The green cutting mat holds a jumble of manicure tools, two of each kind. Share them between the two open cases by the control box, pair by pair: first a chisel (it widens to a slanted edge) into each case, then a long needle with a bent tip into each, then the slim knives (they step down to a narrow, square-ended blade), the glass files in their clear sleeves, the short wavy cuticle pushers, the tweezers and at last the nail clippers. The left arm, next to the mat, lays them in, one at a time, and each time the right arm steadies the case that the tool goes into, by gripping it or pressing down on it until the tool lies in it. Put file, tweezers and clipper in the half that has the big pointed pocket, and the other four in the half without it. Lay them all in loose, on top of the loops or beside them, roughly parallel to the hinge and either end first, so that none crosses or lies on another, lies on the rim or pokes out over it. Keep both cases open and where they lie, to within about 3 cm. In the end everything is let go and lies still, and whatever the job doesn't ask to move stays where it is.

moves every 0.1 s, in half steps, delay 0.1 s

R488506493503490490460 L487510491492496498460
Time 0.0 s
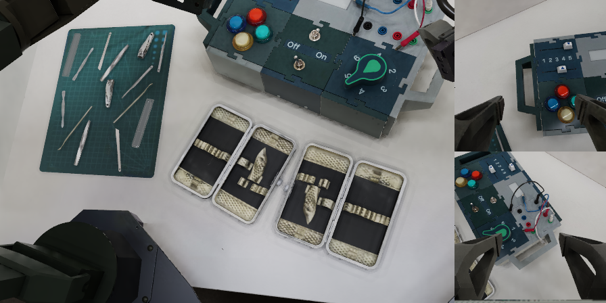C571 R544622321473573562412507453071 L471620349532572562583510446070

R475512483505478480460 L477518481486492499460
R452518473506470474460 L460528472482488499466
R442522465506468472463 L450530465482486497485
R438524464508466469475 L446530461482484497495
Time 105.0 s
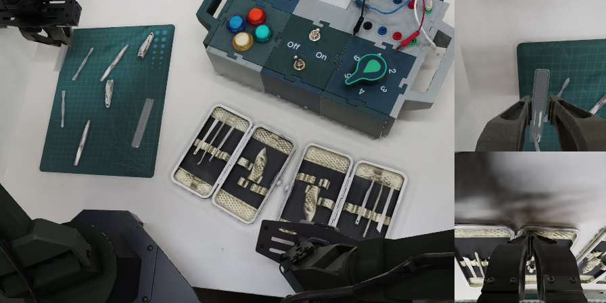C571 R503678267501596529596508472000 L395671357500600499599499488014

R506506502 L498486506
R508506502 L500492504
R506506500 L500496502
R506506500 L500496502
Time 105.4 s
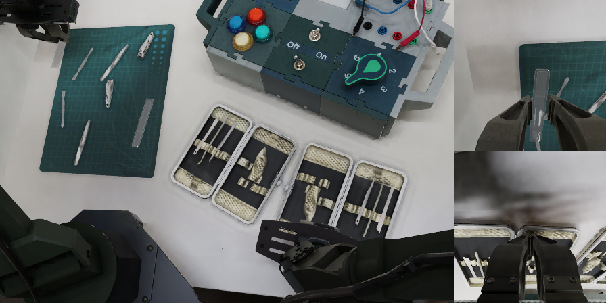C571 R503678267501596529596508472000 L395669358500600500599500488014

R508506502
R506506502
R506506502
R506506500
R506506500 L516500491500502500500
R506506502 L531500480500504500500
R508506502 L552500469500506500500
R506506502 L570502460500506500500
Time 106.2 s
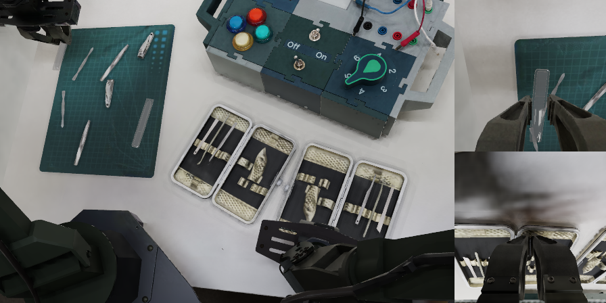C571 R503678267501596529596508472000 L397668356500600501599500487014

R506506500 L576502456498508500500
R506506500 L575504454498508500500
R508506502 L573506450498506500500
R506506502 L571506450498506500500
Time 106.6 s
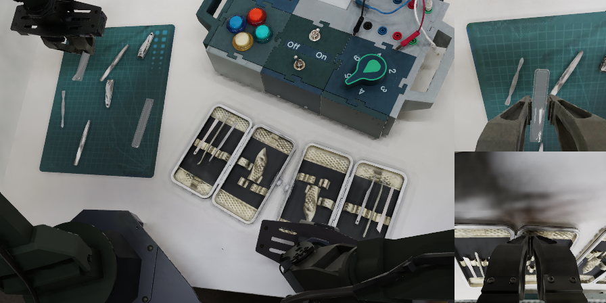C571 R503678267501596529596508472000 L411668348500600501599500484014

R506506502 L573506452498506500500
R506506500 L573506450496506500500
R508506500 L571506450498506500500
R506506502 L571506448498508500500
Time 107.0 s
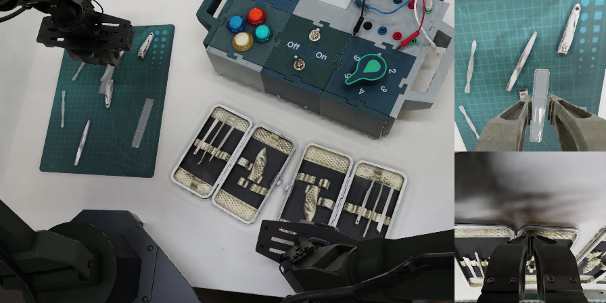C571 R503678267501596529596508472000 L422667342500600501598501482014

R506506502 L571508448496508500500
R508506500 L573508448496508500500
R506506500 L571510446496506500500
R506506502 L571510446496506500500
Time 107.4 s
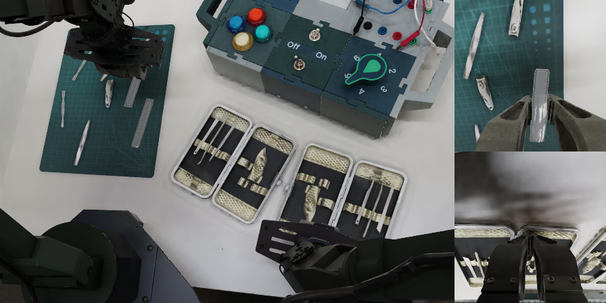C571 R503678267501596529596508472000 L434667334500600500598501478014

R508506502 L569510444496508500500
R506506502 L569508446496508500500
R506506500 L569510444494508502500
R506506500 L569510444494508502500
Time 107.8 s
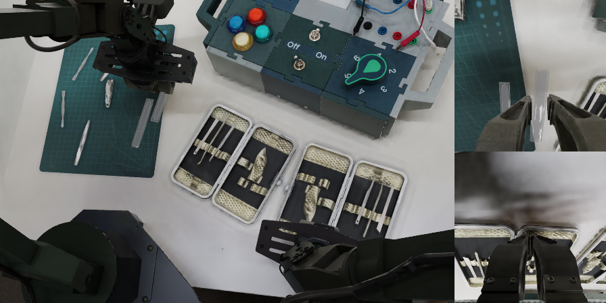C571 R503678267501596529596508472000 L447667326500600500597500476014

R506506502 L569510444496508502500
R508506502 L567510444496508502500
R506506502 L567510444496508502500
R506506500 L567510444494508502500
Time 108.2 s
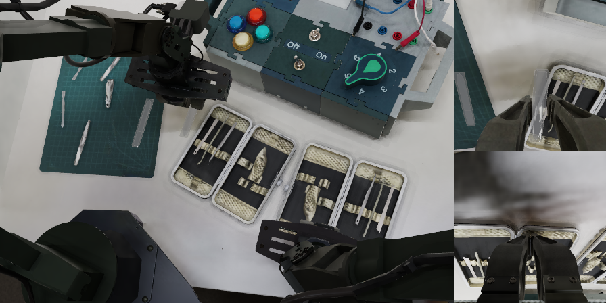C571 R503678267501596529596508472000 L461667317499600500596500472014

R506506500 L565510446496508502500
R508506500 L563510442494506502500
R506506502 L563510442494508502500
R506506502 L565510444494506502500
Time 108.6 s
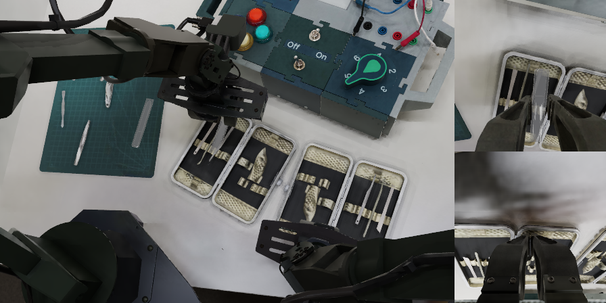C571 R503678267501596529596508472000 L472667310500600499595500469014

R506506502 L567510448496506502500
R508506500 L569512450496508502500
R506506500 L567514448496508504500
R506506502 L567514448496508504500
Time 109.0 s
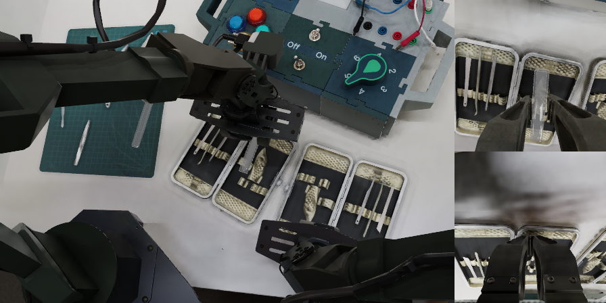C571 R503678267501596529596508472000 L485666302500600498594499467014

R506506502 L561514452496508504500
R508506502 L555516455496508504500
R506506500 L550520459496506504500
R506506500 L546522461496506504500
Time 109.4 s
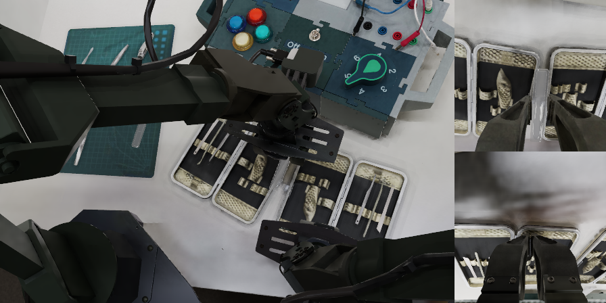C571 R503678267501596529596508472000 L497667294500600498593499463014

R506506500 L529520476496504504500
R506506502 L523524479496504504500
R506506502 L521526479496504504500
R508506502 L517526481496504504500
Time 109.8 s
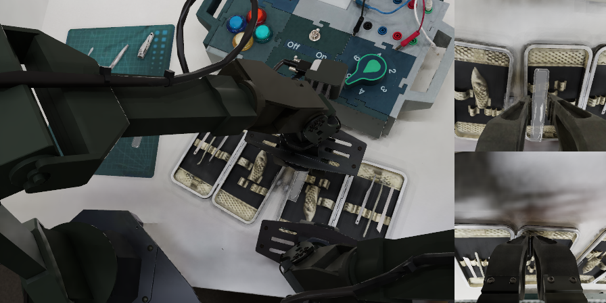C571 R503678267501596529596508472000 L502668291500600497592499462014

R506506500 L515526481496506504500
R506506500 L515526485498504504500
R506506502 L513526485498504504500
R506506502 L507522488
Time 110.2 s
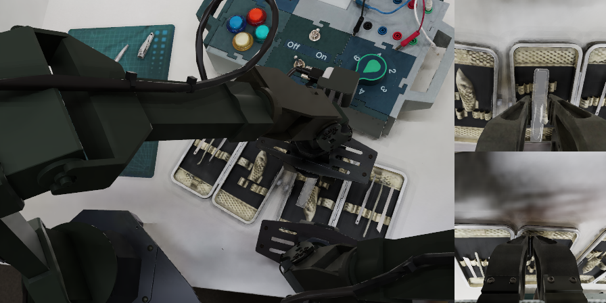C571 R503678267501596529596508472000 L505670289499600496592499460014

R508506502 L503524490498504504500
R506506500 L504528492
R506506500 L506528492498504502500
R506506500 L504526492
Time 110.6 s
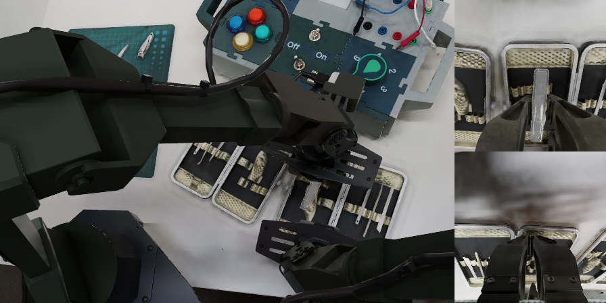C571 R503678267501596529596508472000 L506672288499600496591499459014

R506506502 L504524492
R506506502 L500522492498504504500
R506506502 L500518492498506504500
R506506500 L498516492498504504500
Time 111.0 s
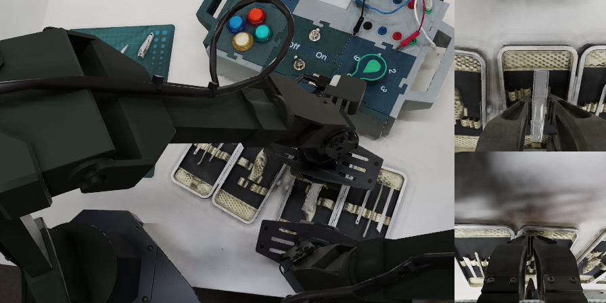C571 R503678267501596529596508472000 L507674288499600496591499459014

R506506500 L498514494
R506506502 L498514494
R506506502 L500514492
R506506502 L498512494
R506506500 L498508498
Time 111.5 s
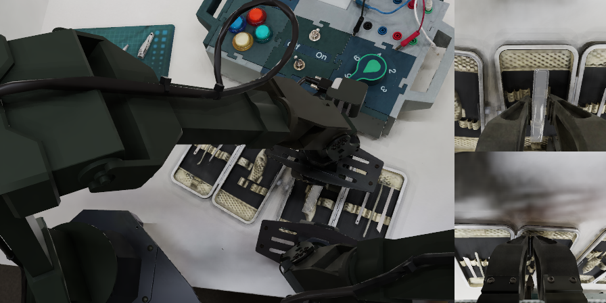C571 R503678267501596529596508472000 L507675287498600496591500458014

R506506500 L498504498
R506506502
R506506502
R506506502
R506506500 L500500500500500500514
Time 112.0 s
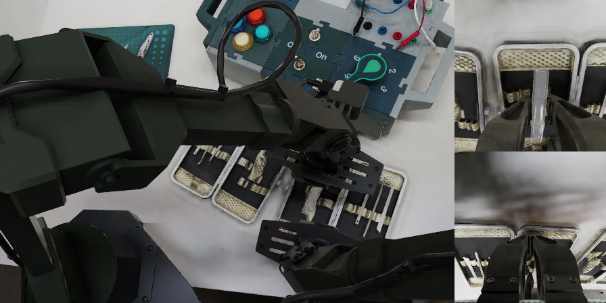C571 R503678267501596529596508472000 L507675287498600495591500458014

R506506500 L500500500500500500508
R506506502
R506506502
R508506502
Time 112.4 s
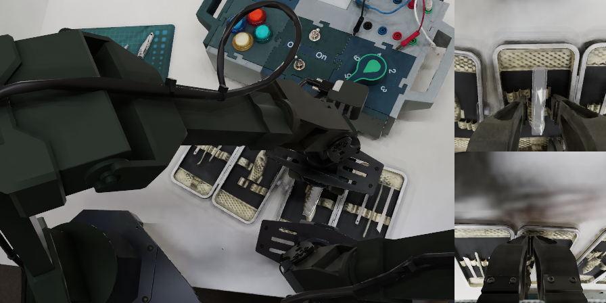C571 R503678267501596529596508472000 L507675287498600495591500458022

R506506500
R508506500
R506506500 L492486504
R508506502 L484470507498498500500
R506506502 L463460518498496500508
R506506502 L443458527500494498508
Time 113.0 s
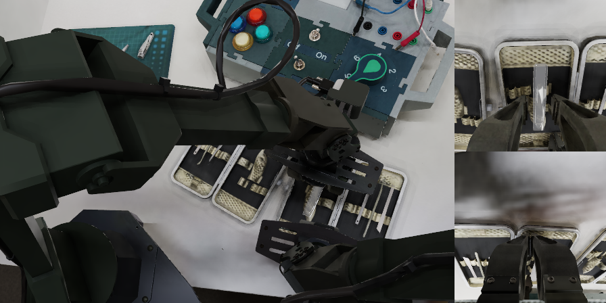C571 R503678267501596529596508472000 L506673287497600495590500456023

R506506500 L428470534500492500505
R506506500 L422480535498492500500
R506506500 L420490533498492500500
R506506502 L420494533498492500500
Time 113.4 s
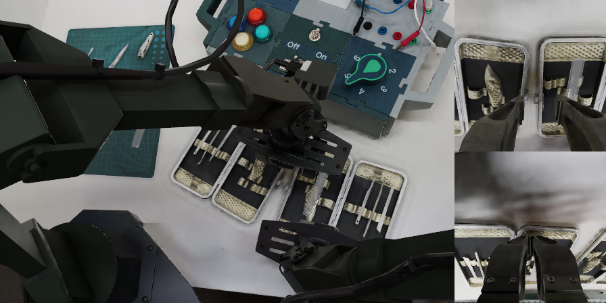C571 R503678267501596529596508472000 L495669292497600494591500458029

R506506502 L422496533500492500500
R506506502 L422496531500494500500
R506506500 L422496531500494500500
R506506500 L420498531498494500500
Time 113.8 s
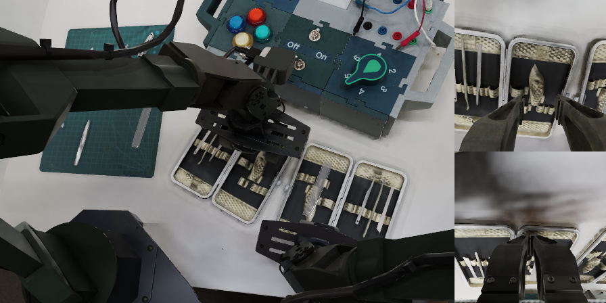C571 R503678267501596529596508472000 L482668298498600494592500460029

R504494504 L420498531498492500500
R500484506 L420498531498492500500
R502466502 L422498529500492500500
R496448500 L421500527498492500500
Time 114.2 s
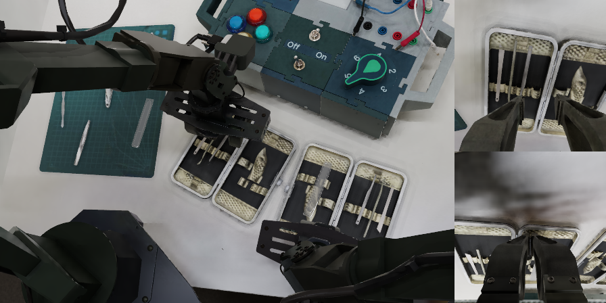C571 R504677267502596529596506473000 L470668305498600493593499462029

R484444503504498504500 L422500529498492500500
R474450507506492508500 L419500527498492502500
R451462517509486510500 L419498527498492502500
R431470526509482510500 L421498525498494502500
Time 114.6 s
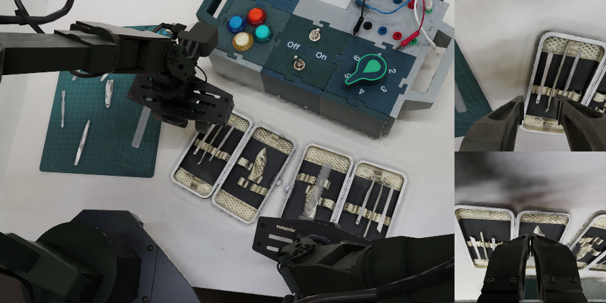C571 R502670268501595531596508475000 L457668311498600492594499465029

R426480528511482509500 L425500522498492500500
R432490530510484507500 L431500522500492500500
R438494530510484507500 L441502523500494500500
R442496529510486507500 L445504523498494500500
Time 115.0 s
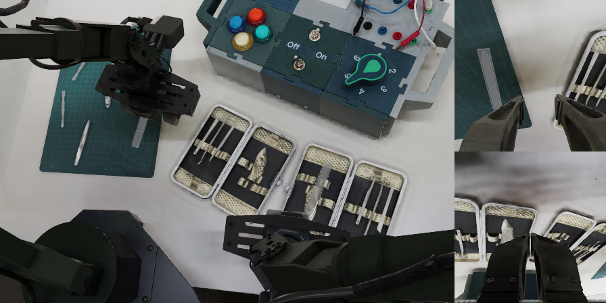C571 R490667272492593536598514487000 L444668315498600492594500467029

R461496520506490506500 L465504514
R465498518506490506500 L467506510498494500500
R463496518508490506500 L469508510
R469496516506492506500 L473508510
